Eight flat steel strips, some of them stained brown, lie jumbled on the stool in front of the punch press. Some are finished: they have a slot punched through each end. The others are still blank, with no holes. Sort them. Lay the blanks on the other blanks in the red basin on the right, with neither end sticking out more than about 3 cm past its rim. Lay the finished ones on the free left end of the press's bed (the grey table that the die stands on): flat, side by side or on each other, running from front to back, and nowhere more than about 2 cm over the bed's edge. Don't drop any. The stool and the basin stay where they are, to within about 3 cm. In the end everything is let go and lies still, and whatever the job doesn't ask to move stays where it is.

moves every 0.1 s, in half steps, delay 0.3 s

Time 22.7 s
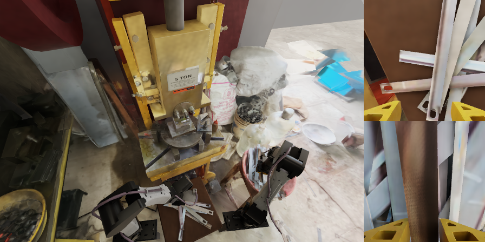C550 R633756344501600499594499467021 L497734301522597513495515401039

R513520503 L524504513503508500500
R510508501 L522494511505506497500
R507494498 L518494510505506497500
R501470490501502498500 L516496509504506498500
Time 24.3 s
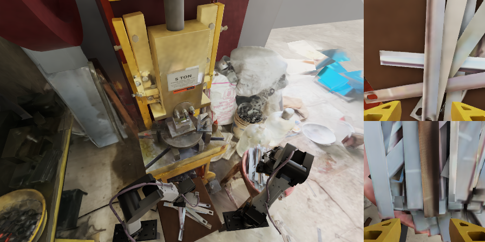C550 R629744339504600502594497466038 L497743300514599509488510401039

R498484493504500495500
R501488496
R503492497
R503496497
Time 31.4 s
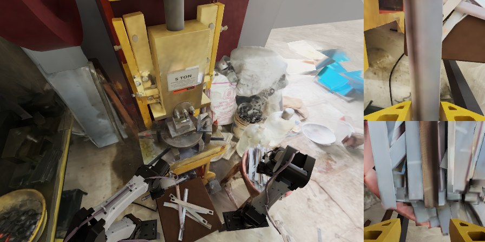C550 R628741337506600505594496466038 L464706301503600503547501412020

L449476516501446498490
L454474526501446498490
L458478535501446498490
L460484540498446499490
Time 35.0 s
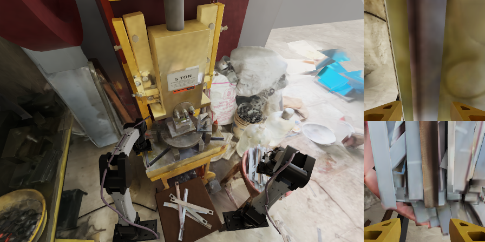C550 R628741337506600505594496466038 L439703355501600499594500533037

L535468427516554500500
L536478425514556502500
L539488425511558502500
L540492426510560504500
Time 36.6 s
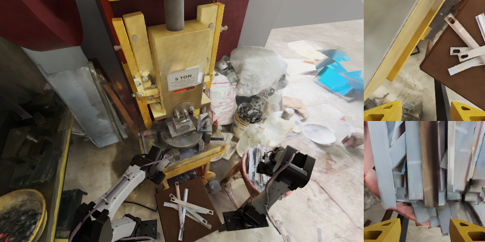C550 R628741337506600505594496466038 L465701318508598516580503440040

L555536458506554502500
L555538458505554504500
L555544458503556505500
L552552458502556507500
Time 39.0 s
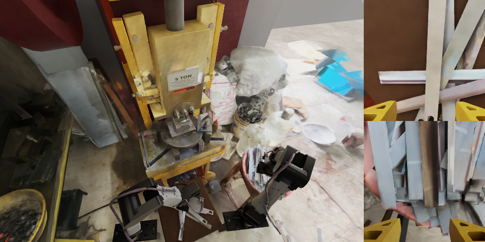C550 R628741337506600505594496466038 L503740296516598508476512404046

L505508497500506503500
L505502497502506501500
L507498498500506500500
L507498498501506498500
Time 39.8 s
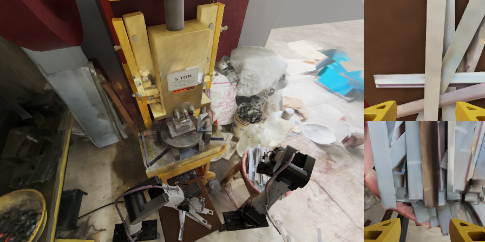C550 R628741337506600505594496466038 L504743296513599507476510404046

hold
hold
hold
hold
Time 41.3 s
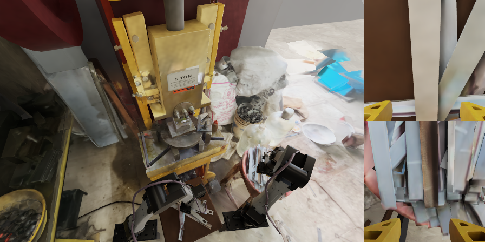C550 R628741337506600505594496466038 L505758295501600500472500404053

hold
L496506499
L496510499497498503500
L496514499
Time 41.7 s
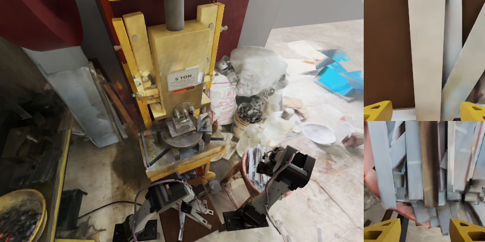C550 R628741337506600505594496466038 L505759295500600500472500404053

L500514500
L498514499497498503500
L500514500
L500514500
L498514499
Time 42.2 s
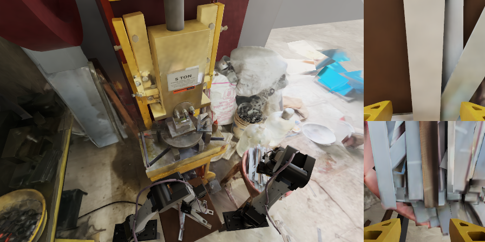C550 R628741337506600505594496466038 L505761295498600499472498404053

L498512499499498502460
L498512499499498502460
L504512514506498500467
L506512521510496498480
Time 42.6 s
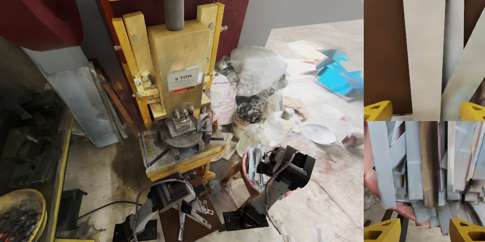C550 R628741337506600505594496466038 L505761294497600496472496404043

L506512521510496498480
L506512521510496498480
L504498522510496498490
L504486522510496498490
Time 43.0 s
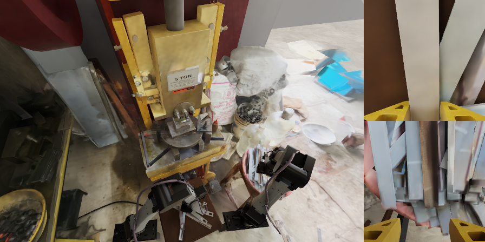C550 R628741337506600505594496466038 L504761292496600493471492405021

L504462522510496498490
L506438524508496497490
L510410525510496495490
L518394521508496491490
L521398518508496488490
L520410517508496488490
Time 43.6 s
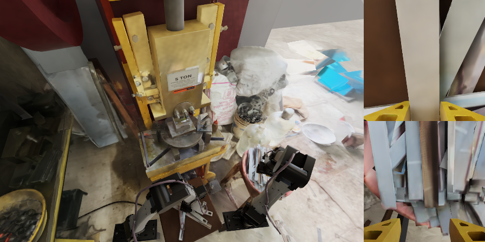C550 R628741337506600505594496466038 L503757293493600495471493405021

L514440515505496491490
L512464513504496493490
L509478511504496493490
L506480511502498494490
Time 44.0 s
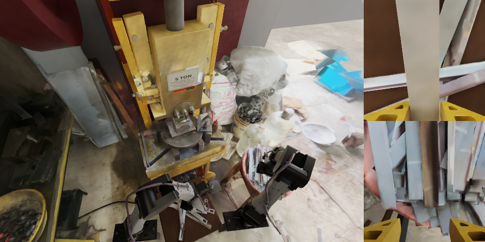C550 R628741337506600505594496466038 L504744293495600497471495404021

L506480511502496494490
L506480511502496494490
L508482509504498495490
L503488508
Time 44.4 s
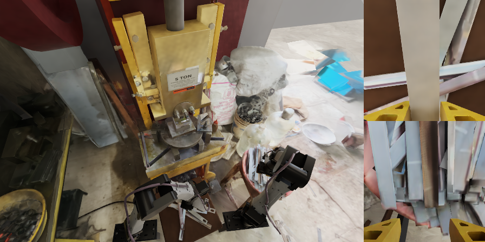C550 R628741337506600505594496466038 L505743294496600497471496404021

L502494507
L500498503
hold
hold
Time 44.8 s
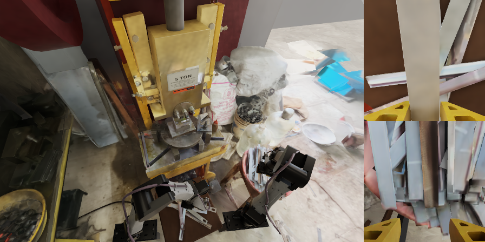C550 R628741337506600505594496466038 L506741294498600498471497404021

hold
L489488506500492500490
L478478513500486500490
L462462520501476498490
L445454521500470500490
L423446515497464503490
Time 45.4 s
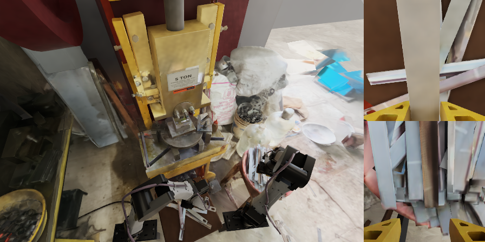C550 R628741337506600505594496466038 L505739295498600498473497404021

L411444510496460505490
L411444505497458503490
L412446500499456502490
L412450492499456502490
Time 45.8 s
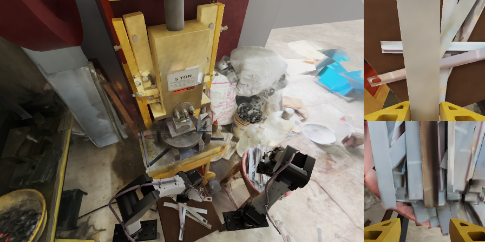C550 R628741337506600505594496466038 L499730300500600499487499401021

L411452489497454503490
L411456486496454502490
L414460486497452500490
L415466484499452502490
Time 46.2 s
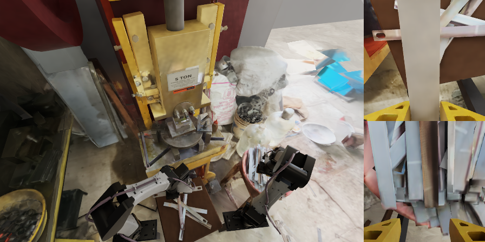C550 R628741337506600505594496466038 L483716302501600500515499401021

L420470486499452502490
L423476491496452502490
L427480495496452502490
L434484503496452502490
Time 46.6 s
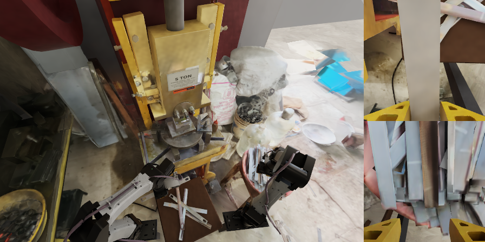C550 R628741337506600505594496466038 L469705302502600502541500409021

L440482511497454500490
L448480523498454499490
L454480531500454500490
L459482538500454500490
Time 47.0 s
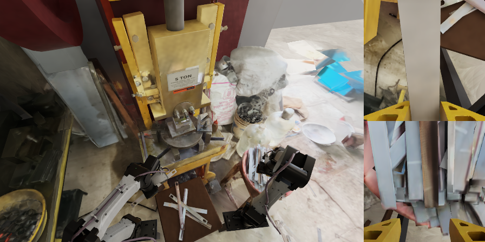C550 R628741337506600505594496466038 L456700301502600501565500424021

L460488542497452500490
L464496551494452500490
L468498557493450499490
L472500566493450499490
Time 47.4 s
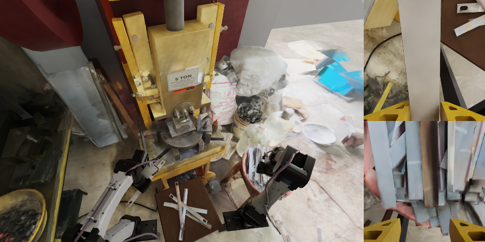C550 R628741337506600505594496466038 L448696307502600504583501444021

L475502571494450498490
L480506575494450498490
L485510578494450498490
L490514581494452498490
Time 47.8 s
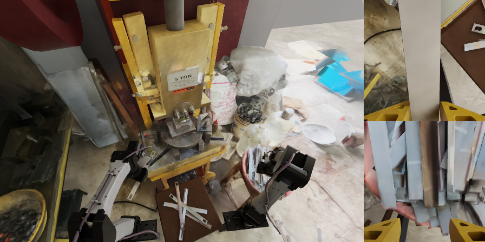C550 R628741337506600505594496466038 L442694317501600503595500468021

L491516583494454498490
L494518583493456499490
L497522582493458499490
L500526582493458499490
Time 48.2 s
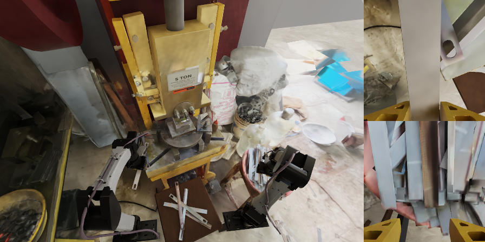C550 R628741337506600505594496466038 L439693330501600503600499492021

L501532578491460498490
L502536574491464498490
L503540566490468499490
L505542549493476499490
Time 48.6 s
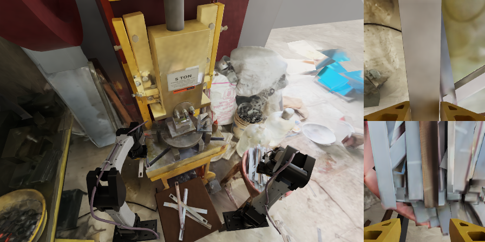C550 R628741337506600505594496466038 L439694345501600503599499513021

L507546538493480499490
L506544524493486499490
L506542521493492499490
L507540514494496500490
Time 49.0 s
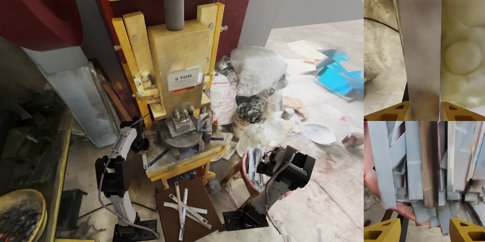C550 R628741337506600505594496466038 L438697355501600501596499528021

L506538511
L506534508496500499519
L506532502493500499519
L504532501493500499515
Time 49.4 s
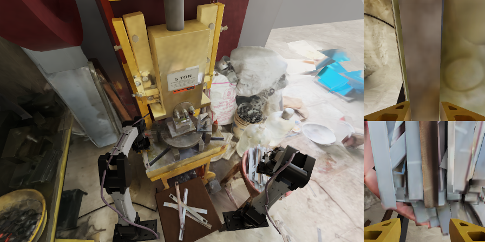C550 R628741337506600505594496466038 L438699357501600500595499533021

L504532501493500499500
L507532501493502499500
L506528500493502499500
L504506493
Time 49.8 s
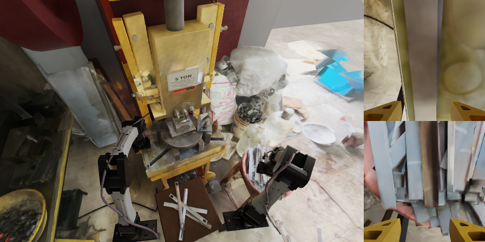C550 R628741337506600505594496466038 L438700357501600501594499533038

L506484487500500500500
L511470467506500500500
L516460448511502499500
L526456427516502500500
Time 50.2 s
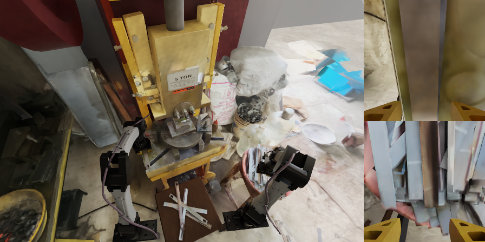C550 R628741337506600505594496466038 L438703358501600498594500533038

L534454421520504499500
L540468415517504499500
L540480415515504498500
L544490419514502496500
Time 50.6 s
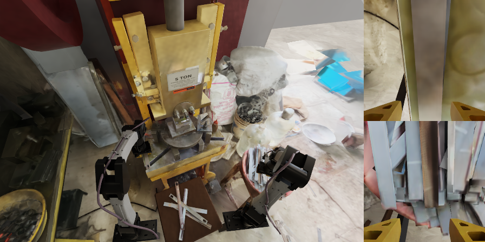C550 R628741337506600505594496466038 L440700349501600502594498533038

L546494420514502496500
L550498422512502495500
L551502423511504494500
L553508427509504492500
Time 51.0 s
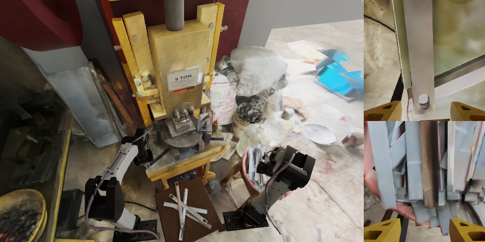C550 R628741337506600505594496466038 L447697337502599511595495530038

L556514430509502492500
L556520432508502491500
L558524434506502490500
L557530438504502490516
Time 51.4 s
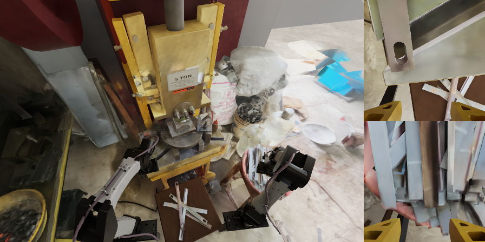C550 R628741337506600505594496466038 L455698325505598517596490526038

L557534441502502489516
L554538444501502490508
L554540444499502489500
L553544445499502489500
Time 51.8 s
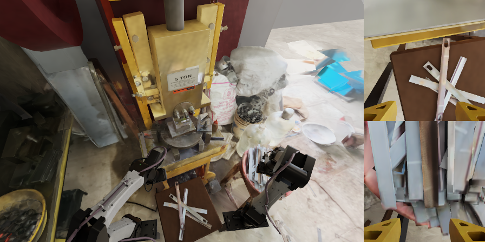C550 R628741337506600505594496466038 L466703316511597521596485521050

L550548446499502489500
L547552446496502489500
L545552446495502490500
L542558446494502492500
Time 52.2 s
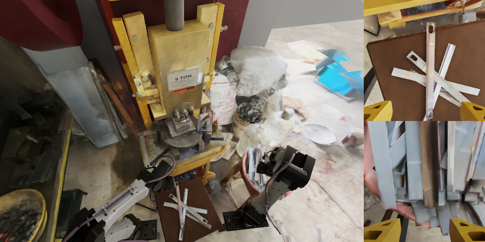C550 R628741337506600505594496466038 L476710309517596522596479517053

L537564445492502493500
L533568444492502493500
L527570444492502493500
L519572448491502495500
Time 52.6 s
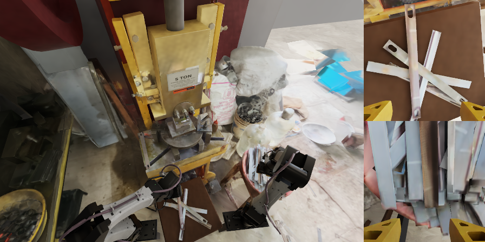C550 R628741337506600505594496466038 L486718302525594522595472513053

L510568453491502498500
L503556460493502499500
L494548471491500508500
L489544479488498514500
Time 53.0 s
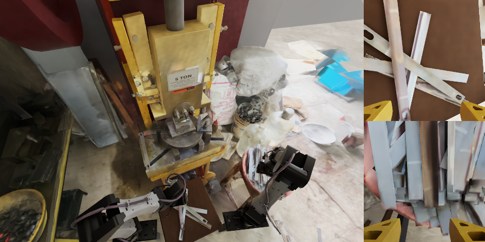C550 R628741337506600505594496466038 L493728296531593520593466511053

L491538486490498515500
L502526494494500510500
L513510501
L511508502499502502500
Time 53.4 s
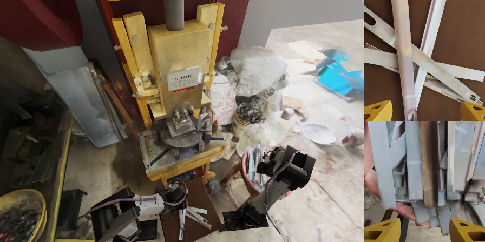C550 R628741337506600505594496466038 L491737292526595515595472513053

L508508499497502503500
L508512499496500505500
L508512499496500505500
L506510500
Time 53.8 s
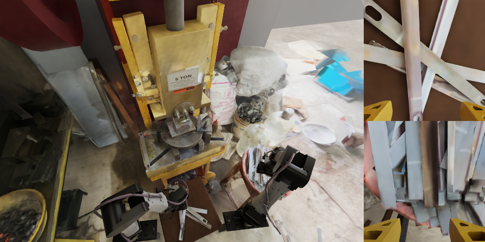C550 R628741337506600505594496466038 L491741291522597512596477515053

L504504498
L506500500
L507498498
L507498498
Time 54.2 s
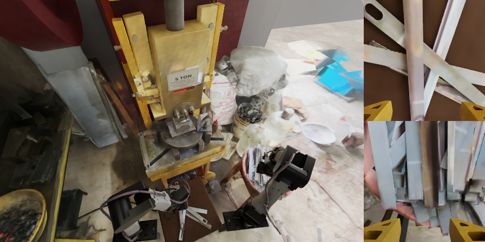C550 R628741337506600505594496466038 L491743291519598510597480516053

L506496500
L506496500
L506496500
L506496500
L506498500
L503498500
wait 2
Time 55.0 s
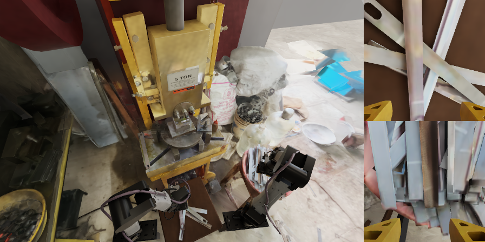C550 R628741337506600505594496466038 L492743291519598510597480516054

hold
L499528502495502512500
L497556500489504522500
L493578499485504527500
L486580495485504527500
L486562495489504522500
L490546496491502516500
